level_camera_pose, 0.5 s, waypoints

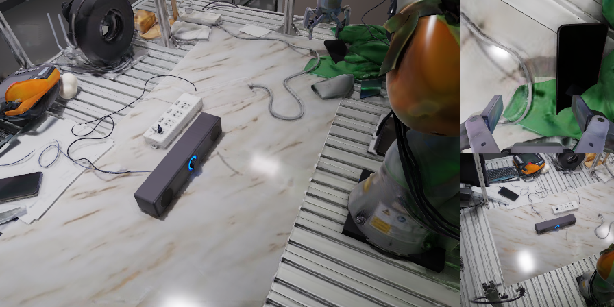R 294 586 1048, -1 100 -3, 100 1 2, 87. Camera 654, -4 74 67, 100 5 0
R574647512499600497600501502087

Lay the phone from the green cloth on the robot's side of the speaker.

R590654522500600497600500506087
